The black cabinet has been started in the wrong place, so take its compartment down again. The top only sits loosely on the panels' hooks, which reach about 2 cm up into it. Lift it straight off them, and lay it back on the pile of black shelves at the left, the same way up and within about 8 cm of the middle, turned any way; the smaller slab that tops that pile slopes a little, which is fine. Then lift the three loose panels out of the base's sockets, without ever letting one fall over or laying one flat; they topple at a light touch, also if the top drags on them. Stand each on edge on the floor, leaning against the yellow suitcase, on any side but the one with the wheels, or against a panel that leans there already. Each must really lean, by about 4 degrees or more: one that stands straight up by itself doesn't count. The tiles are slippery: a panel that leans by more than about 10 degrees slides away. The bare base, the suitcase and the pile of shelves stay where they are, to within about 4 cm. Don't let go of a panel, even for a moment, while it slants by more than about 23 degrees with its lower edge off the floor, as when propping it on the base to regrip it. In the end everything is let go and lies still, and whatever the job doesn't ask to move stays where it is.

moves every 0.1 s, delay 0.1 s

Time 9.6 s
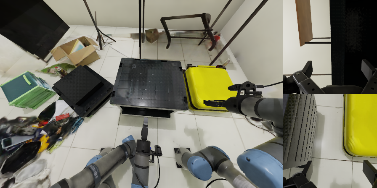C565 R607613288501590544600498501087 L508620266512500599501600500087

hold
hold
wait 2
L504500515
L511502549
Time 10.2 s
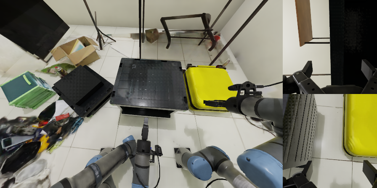C565 R607613288501590544600498501087 L508620267512500599501600500087

L512504581
L506505577
L500503542
L499501511
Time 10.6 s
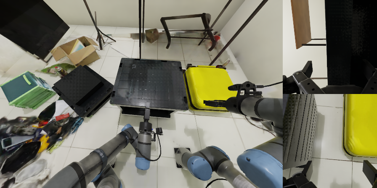C565 R607613288501590544600498501087 L511621291512500599501600500087

hold
hold
hold
L500500500500500501460
L500500500500500501460
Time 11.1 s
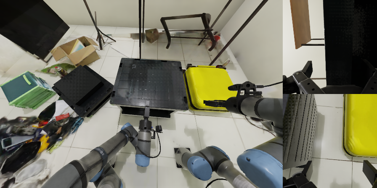C565 R607613288501590544600498501087 L511621291512500599500600500086

L500500500500500501460
L500500500500500500460
L500500500500500500460
L500500500500500500460
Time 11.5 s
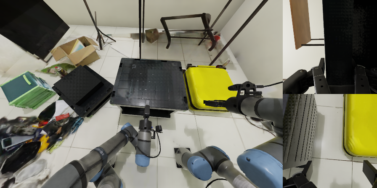C565 R607613288501590544600498501087 L511621291512500599500600500037

L500500500500500500463
L500500500500500500463
L500500500500500500463
hold
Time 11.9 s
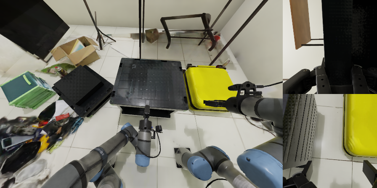C565 R607613288501590544600498501087 L511621291512500599500600500037

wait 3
L500496500503500500490
L500492500505500499490
L500486500505500499490
L500484500
L500482500
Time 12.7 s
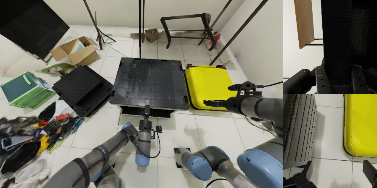C565 R607613288501590544600498501087 L511618291512496599500600504037

L500482500
L500481500
L500481500
L500481500
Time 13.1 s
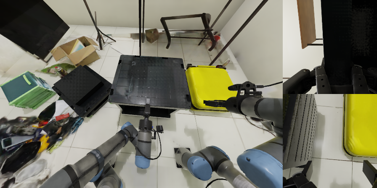C565 R607613288501590544600498501087 L511612291512496599500600504037

L500481500
L500486500
L500486500
L500486500
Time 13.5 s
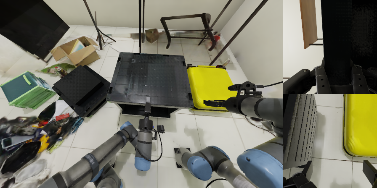C565 R607613288501590544600498501087 L511607291512496599500600504037

L500481500
L500482500
L500481500
L500481499
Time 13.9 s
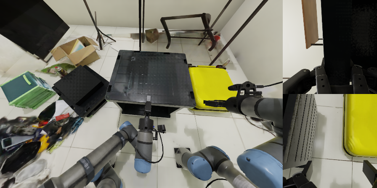C565 R607613288501590544600498501087 L511601291512496599500600504037

L500481500
L500481500
L499486500
L499492500
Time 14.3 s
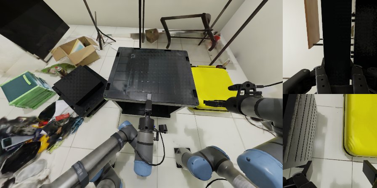C565 R607613288501590544600498501087 L511595291512496599500600504037

L499497500
hold
hold
hold
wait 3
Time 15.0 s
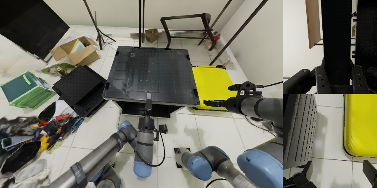C565 R607613288501590544600498501087 L511595291512496599501600504037

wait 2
L497500503500499500490
L486500511500497500490
L470499523500493500490
L453499534499489500490
L437499541499486500490
L422499544499483500490
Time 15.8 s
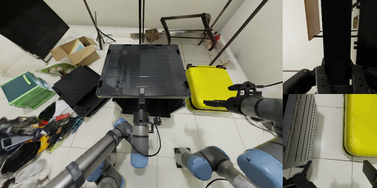C565 R607613288501590544600498501087 L496594302500496600500600504037

L408499544500481500490
L398499540500479500490
L389499533500478500490
L384499524500477500490
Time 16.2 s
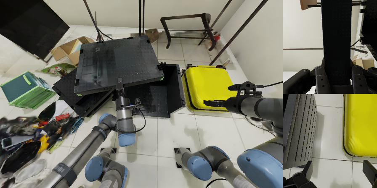C565 R607613288501590544600498501087 L459593317474496597499600504037

L381499514500477500490
L383500504499478500490
L388499494499479500490
L396500486499480500490
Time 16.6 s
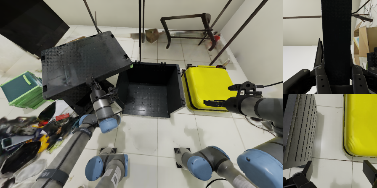C565 R607613288501590544600498501087 L416592319448496585498600503037

L407500481500481500490
L420501478500484500490
L436501478500487500490
L453501481500490500490
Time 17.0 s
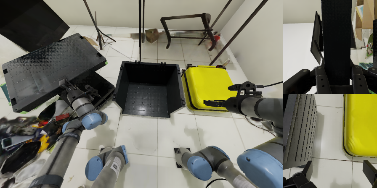C565 R607613288501590544600498501087 L385592312431496572497600503037

L472501488500494500490
L488501495
L498501499
hold
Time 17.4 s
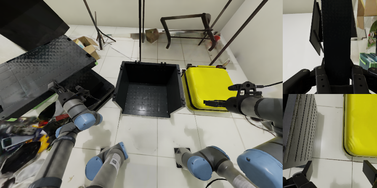C565 R607613288501590544600498501087 L378592309427495568497600503037

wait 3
L499504502
L497512505
L494524510
L492536515
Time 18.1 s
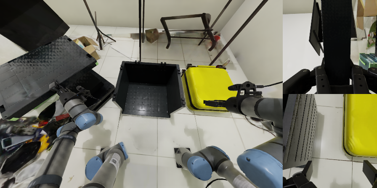C565 R607613288501590544600498501087 L377595310427495568497600503037

L491547517
L491556516
L492563513
L494566508501500501490
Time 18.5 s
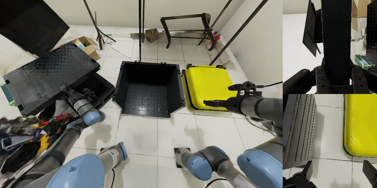C565 R607613288501590544600498501087 L374617316427495568496600503037

L497567503
L499567498
L501563494
L503558490
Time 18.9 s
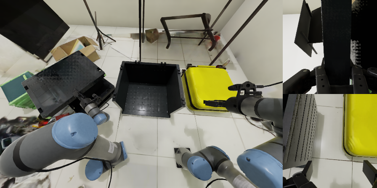C565 R607613288501590544600498501087 L374639316427494568496600504037

L505549487
L506540487
L505529489501500501490
L503520493
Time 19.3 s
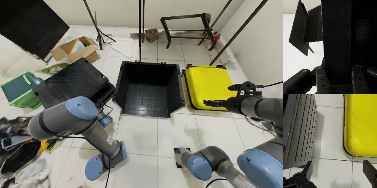C565 R607613288501590544600498501087 L376653311427493568495600505037

L501510497
L500504500
L499502500
L499502500
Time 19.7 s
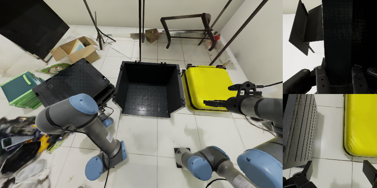C565 R607613288501590544600498501087 L376656311427492568494600506037

L500502500
hold
hold
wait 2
L500501500499500500540
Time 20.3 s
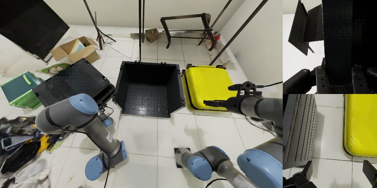C565 R607613288501590544600498501087 L376656311427493568495600505037

L500501500499500500540
L500500500500500500540
L500498500501500500533
L500499500501500500522
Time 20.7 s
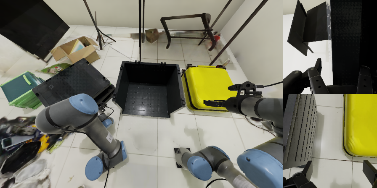C565 R607613288501590544600498501087 L376656311427493568495600505073

L499500500500500500510
hold
hold
hold
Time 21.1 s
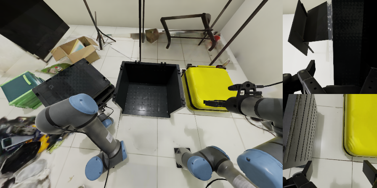C565 R607613288501590544600498501087 L376656311427493568495600505078

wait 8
L512501487
L532501463
L540501453
L525500469
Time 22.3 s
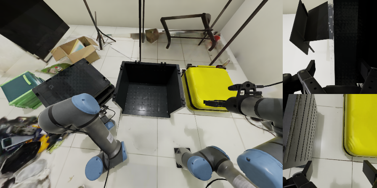C565 R607613288501590544600498501087 L385656300427493568495600505078

L507500491
hold
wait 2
L500495500
L501481499500499501500
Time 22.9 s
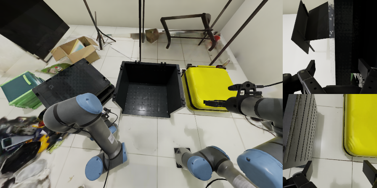C565 R607613288501590544600498501087 L387656298427493568495600505078

L502462497500497503500
L504446492501496505500
L506437487501495506500
L508435481501496505500
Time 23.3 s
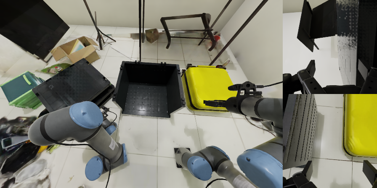C565 R607613288501590544600498501087 L388639296425489565489599505078

L509440478501496504500
L507452478501497503500
L505470485501497503500
L503487493
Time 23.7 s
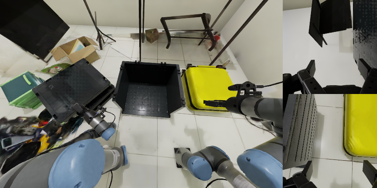C565 R607613288501590544600498501087 L390620288423484561485599506078

L501498499
hold
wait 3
R495499510
R481496535501502500500
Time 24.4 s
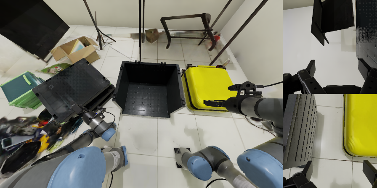C565 R607613288501590544600498501087 L390619288422484561484599506078

R460494567501504501500
R441497589502506501500
R431504594502506501500
R432509581503506501500
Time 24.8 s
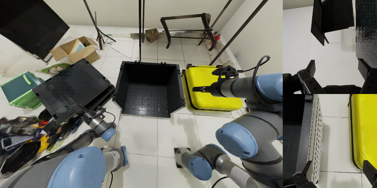C565 R588612316503589546600499495087 L390619288422484561484599506078

R451510555502504501500
R476505525
R494501506
hold
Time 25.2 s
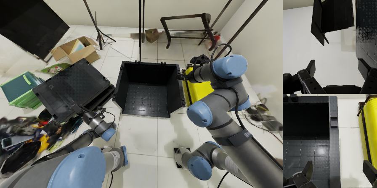C565 R576614330504588547600500492087 L390619288422484561484599506078

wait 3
R500512501
R499539502
R500563501
R501559499
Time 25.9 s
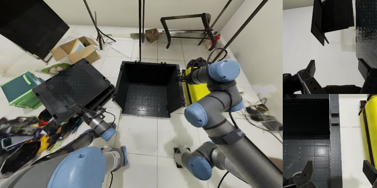C565 R575626330504588547600500492087 L390619288422484561484599506078

R501532499
R500509500
hold
hold
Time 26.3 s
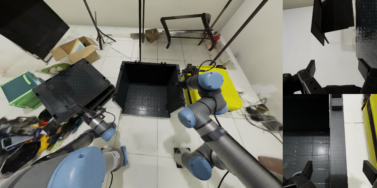C565 R575634330504588547600500492087 L390619288422484561484599506078

hold
R500501500500500500460
R500501500500500500460
R500500500500500500460
R500500500500500500460
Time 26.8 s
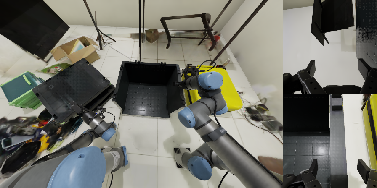C565 R575634330504588547600500492057 L390619288422484561484599506078

R500500500500500500460
R500500500500500500460
R500499500500500500464
R500499500500500500473
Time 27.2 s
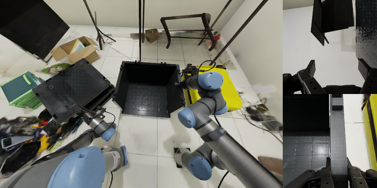C565 R575634330504588547600500492026 L390619288422484561484599506078

R500498500500500500473
R500498500500500500473
R500497500
R500497500
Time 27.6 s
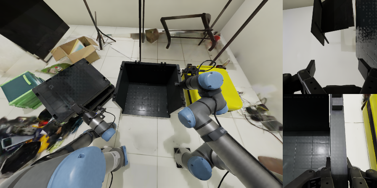C565 R575634330504588547600500492026 L390619288422484561484599506078

R500496500
R500496500
R500490500
R500485500
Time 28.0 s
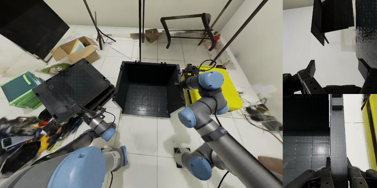C565 R575633330504588547600500492026 L390619288422484561484599506078

R500481500
R500487500
R501487500
R503487500
